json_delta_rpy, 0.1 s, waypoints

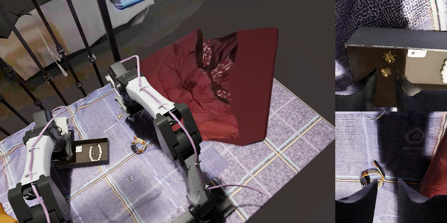R 427 -220 117, 24 0 -97, -1 -100 0, 30. L 483 78 25, 24 -10 -97, -46 -89 -2, 25. Camera -37 -30 958, 41 -31 -86, -60 -80 0

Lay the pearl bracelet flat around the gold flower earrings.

{"right": {"position": {"x": 10.0, "y": 0.0, "z": 30.0}, "rotation": {"roll": 0.0, "pitch": -3.6, "yaw": 0.0}, "grip": 0.34}, "left": {"position": {"x": 1.6, "y": -1.2, "z": 6.0}, "grip": 0.25}}
